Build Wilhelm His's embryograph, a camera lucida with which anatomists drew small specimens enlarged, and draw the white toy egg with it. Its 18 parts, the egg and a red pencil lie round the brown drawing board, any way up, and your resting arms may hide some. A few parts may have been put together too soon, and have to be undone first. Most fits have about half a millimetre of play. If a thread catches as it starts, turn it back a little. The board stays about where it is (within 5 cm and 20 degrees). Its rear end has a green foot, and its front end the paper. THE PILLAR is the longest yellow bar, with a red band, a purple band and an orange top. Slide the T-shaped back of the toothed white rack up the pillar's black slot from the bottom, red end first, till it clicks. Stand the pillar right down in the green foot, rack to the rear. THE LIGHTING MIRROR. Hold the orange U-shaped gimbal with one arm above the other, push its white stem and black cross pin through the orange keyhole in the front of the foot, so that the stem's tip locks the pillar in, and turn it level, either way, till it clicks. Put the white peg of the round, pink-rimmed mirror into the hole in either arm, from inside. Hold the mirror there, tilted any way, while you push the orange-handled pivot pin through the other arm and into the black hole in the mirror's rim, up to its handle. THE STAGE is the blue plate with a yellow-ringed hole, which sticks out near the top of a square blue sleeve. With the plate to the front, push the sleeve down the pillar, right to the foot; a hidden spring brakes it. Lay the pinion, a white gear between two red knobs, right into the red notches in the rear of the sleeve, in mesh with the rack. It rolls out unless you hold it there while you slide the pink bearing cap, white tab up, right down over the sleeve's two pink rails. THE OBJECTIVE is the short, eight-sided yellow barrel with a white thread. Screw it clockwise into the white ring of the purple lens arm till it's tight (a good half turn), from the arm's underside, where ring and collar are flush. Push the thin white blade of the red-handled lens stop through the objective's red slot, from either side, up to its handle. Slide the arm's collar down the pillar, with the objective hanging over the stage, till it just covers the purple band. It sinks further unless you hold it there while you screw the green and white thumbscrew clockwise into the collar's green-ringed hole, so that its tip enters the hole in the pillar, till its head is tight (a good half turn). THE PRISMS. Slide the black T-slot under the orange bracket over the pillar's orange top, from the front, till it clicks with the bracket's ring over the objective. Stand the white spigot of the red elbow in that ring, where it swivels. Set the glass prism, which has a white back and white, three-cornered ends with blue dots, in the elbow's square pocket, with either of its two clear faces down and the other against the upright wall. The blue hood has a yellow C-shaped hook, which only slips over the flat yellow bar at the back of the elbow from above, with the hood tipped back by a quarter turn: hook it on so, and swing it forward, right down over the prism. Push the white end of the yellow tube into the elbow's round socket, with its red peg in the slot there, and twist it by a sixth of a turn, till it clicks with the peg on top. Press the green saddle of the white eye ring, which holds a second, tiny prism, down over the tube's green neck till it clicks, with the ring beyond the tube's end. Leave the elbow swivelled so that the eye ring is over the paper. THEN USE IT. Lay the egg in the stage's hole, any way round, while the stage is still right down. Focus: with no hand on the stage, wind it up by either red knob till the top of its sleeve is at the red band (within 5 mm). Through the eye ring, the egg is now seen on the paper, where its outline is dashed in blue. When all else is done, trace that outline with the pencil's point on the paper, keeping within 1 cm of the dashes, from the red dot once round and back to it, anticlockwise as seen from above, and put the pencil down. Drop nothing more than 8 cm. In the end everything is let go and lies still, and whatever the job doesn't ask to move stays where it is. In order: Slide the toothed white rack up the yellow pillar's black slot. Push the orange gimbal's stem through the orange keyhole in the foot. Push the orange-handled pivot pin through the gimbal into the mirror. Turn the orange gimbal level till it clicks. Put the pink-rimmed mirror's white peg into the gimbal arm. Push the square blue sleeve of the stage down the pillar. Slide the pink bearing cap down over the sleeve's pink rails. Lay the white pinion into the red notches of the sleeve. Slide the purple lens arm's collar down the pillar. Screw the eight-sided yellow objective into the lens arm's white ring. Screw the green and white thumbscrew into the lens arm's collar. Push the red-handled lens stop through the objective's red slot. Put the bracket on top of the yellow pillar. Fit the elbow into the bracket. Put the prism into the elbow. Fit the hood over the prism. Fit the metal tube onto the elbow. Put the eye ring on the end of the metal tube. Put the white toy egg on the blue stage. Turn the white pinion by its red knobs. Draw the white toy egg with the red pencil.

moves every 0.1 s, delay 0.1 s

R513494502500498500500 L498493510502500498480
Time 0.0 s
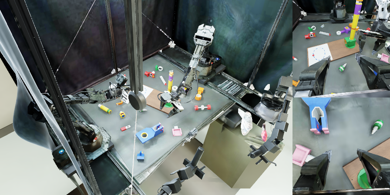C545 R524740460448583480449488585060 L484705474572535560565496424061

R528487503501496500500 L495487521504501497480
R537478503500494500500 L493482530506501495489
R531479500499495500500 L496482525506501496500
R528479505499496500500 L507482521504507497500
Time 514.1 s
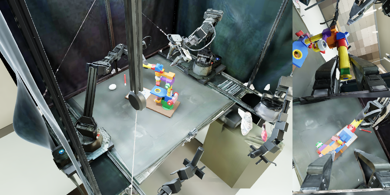C545 R530670493434575498472478594045 L502681500575506434486404475023

L501501502481501508490
L500501502481501508490
L500502503480500509490
L500503502487500506490
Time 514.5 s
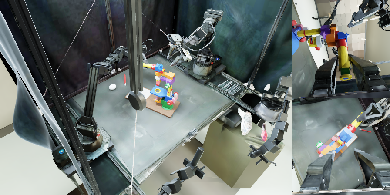C545 R530670493434575498472478594045 L502680500574499433497400498023

L500504502493500502490
L500503501497500500490
L500504501
L500503501
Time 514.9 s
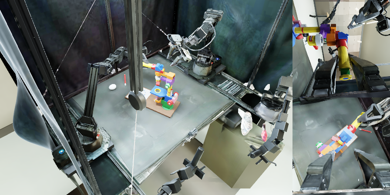C545 R530670493434575498472478594045 L503680501574496433500400505023

L500503501
L499503501
L499503501
L500502501
hold
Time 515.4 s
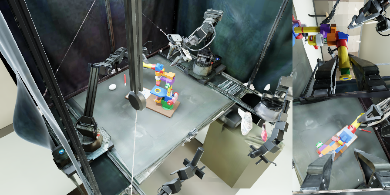C545 R530670493434575498472478594045 L503681501574495433499400506023

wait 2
L499500500504500499490
L499500500509500497490
L500500500508500497490
L500500500506500499490
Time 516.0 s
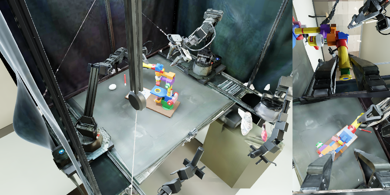C545 R530670493434575498472478594045 L502681501574495433497400504023

L500499500504500500490
L500499500504500500490
L500499500503500500490
R496506514499505498487 L500498501502500500514
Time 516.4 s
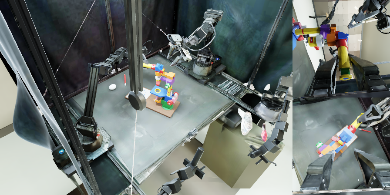C545 R530670493434575498472478594045 L502681501574496433496400502023

R492511527499510495487 L501498501500500500510
R489515538498514493492 L501498501498500500508
R492513529499510494500 L500497502
R493513529499511494500 L498496503
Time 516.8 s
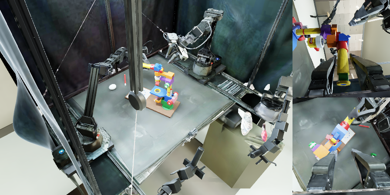C545 R527673501437578503481481596033 L503681500574497432497400501032

R494516532499512493500 L496496505
R493518537498514493500 L495496504
R494519540498516492500 L487498511
R495521540497517492500 L479499517
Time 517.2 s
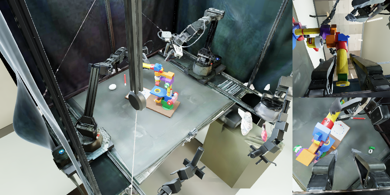C545 R525677512444582509493484599032 L503681500573497432497400502032

R496519535498515492500 L476499520
R498520535497515492500 L473499523500497499500
R500522536497517491500 L472499524
R500518528497513493500 L479499518
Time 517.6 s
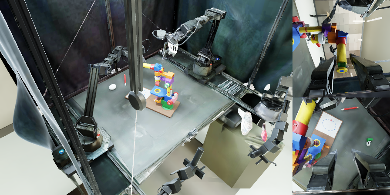C545 R523682524453587515510488599032 L497681506573497432497400502032

R501519528497514492500 L477498519
R503523531496517491500 L475499522
R502524532496518491500 L473487512501497503500
R503522529496517492500 L474474500503495506500
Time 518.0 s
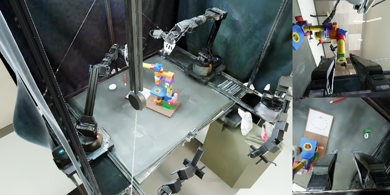C545 R523688534464591519527491596032 L491682512574497432498400502032

R503519524496514493500 L477465491505495508500
R503520522496514492500 L479460483505495509500
R503519522495514493500 L481462479504494511500
R503520521496514493500 L483465478503494511500
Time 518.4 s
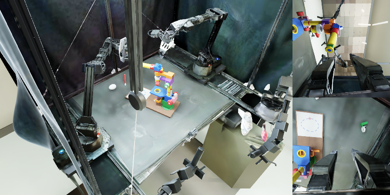C545 R524693543474595519543493590032 L484672508576508436509400498032

R502520519496514493500 L484468475503493511500
R502521519496514493500 L486471472502493512500
R502520518495514493500 L486472472502492512500
R502521518495515493500 L488477469501492512500
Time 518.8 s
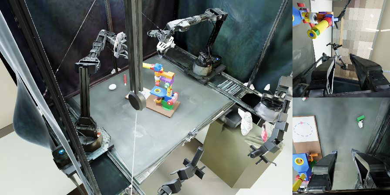C545 R524698549482597518557495582032 L480662499577522441524403494032

R501520518495515493500 L489480467501491513500
R501519517495514493500 L490483468501491512500
R501520517495514493500 L490487466501491512500
R502520517495515493500 L491492464500491512500
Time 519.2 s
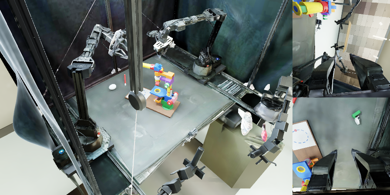C545 R524703555491599514569496572032 L478654487577536448539408494032

R502519517495515494500 L492494465500491511500
R501520517494515494500 L492498465500490511500
R500520516494515494500 L492502464500490512500
R501519516495514494500 L492505466500490511500
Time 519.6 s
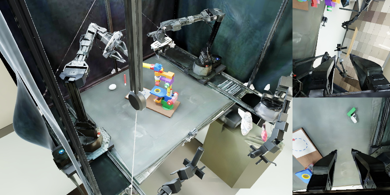C545 R523707561497600509580497559032 L475651474576549457552415496032

R501519515494514494500 L492509465500490511500
R501520515494515494500 L492512465499490511500
R500519516494515495500 L492514466499490511500
R500519516494515495500 L492518468499490510500
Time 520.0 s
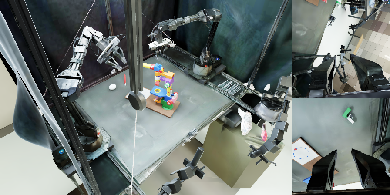C545 R523712567503600503589496546032 L472653460573560468564423500032

R499519516494515495500 L491522469499489510500
R499518516494515495500 L490523470499489510500
R499518516494515496500 L489526471499489510500
R498517517494515497500 L488529473499489509500
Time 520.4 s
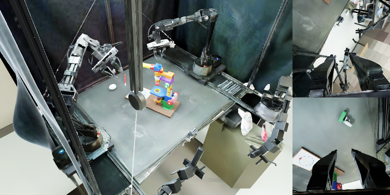C545 R522717573507600496595494530032 L468658447568570479572431505032

R498517517494515496500 L488530475499489509500
R497520520493517496500 L492522486498493506500
R495523524492520496500 L497513497496496503500
R496515518494514498500 L500509503495498501500
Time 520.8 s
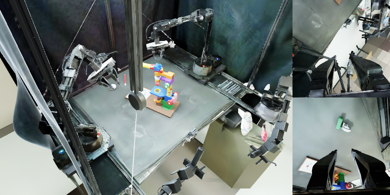C545 R521724579510599488599492513032 L465664438564576488577437509032

R496514516495513498500 L500507505495498501500
R495514514495513498500 L501506505496499501500
R495515515495513498500 L501506506496498501500
R497510511496510499500 L501505504496499500500
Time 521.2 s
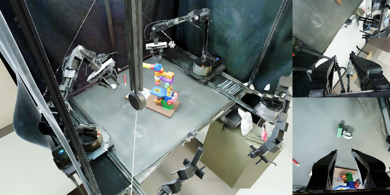C545 R520729585510598481599490498032 L464665438563576488577437511032

R497508508496508499500 L500504503497500500500
R497507507496507499500 L500502502
R498509507497507499500
R498507507497507499500
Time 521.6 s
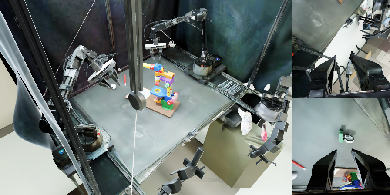C545 R519732588509597477599488490032 L465666439563576486577438513032

R498507506497506499500
R498506506497506500500
R498506506497507500500
R498505504498505499500
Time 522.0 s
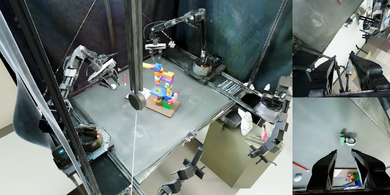C545 R519734590509596475598487485032 L465666439563576485577438513032

R499503503498504499500
hold
hold
hold
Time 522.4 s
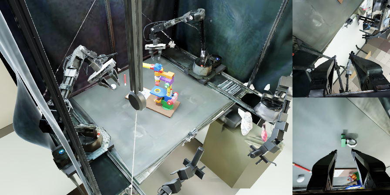C545 R518735591508596474597487482032 L465666439563576485577438513032

hold
hold
hold
hold
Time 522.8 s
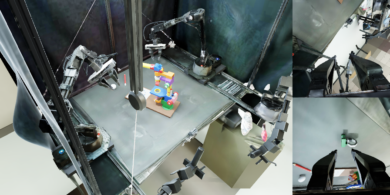C545 R518735591508596473597486481032 L465666439563576485577438513032

hold
R500509497
R499517494500501501500
R501515494
R504515492
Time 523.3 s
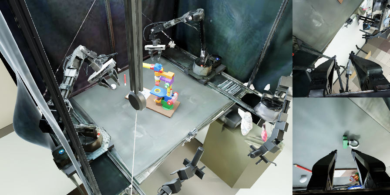C545 R517738591506596473597488479032 L465666439563576485577438513032

R505516491
R505512491
R504511491
R505512492
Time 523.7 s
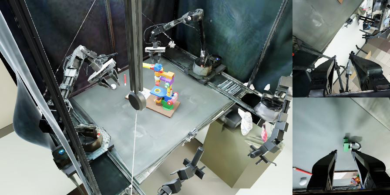C545 R517741590506596473597488478032 L465666439563576485577438513032

R505512492
R505509493
R505508493
R506509492499498498500
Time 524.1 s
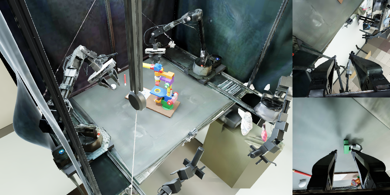C545 R518744589506596473597488478032 L465666439563576485577438513032

R506511492499498498500
R506510492
R505507493
R505505494
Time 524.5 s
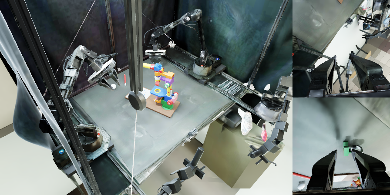C545 R518746589506596472597487478032 L465666439563576485577438513032

R505504495
R505503494
R505503495
R504503496
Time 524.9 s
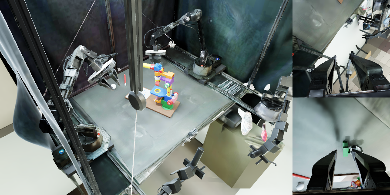C545 R519747588507596472597487478032 L465666439563576485577438513032

R502502498
hold
hold
hold
R500500499500500500468
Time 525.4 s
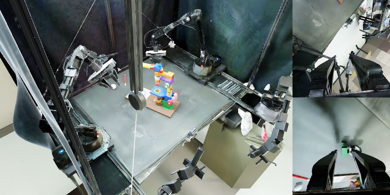C545 R519747587508596472597486480032 L465666439563576485577438513032

R501500500500500500468
R500499500500500500482
R499499500500500500490
R500500500500500500490
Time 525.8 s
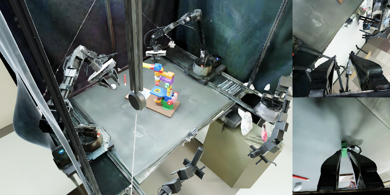C545 R519747587508596472597486480011 L465666439563576485577438513032

R500500500500500500490
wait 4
R500486499 L495502513503503507500
R501472497499500499490 L489504527506507514500
R490466490497503502490 L488502532508508516500
R477467484495506507490 L488501531509507515500
R471471480494508509490 L489499529509507514500
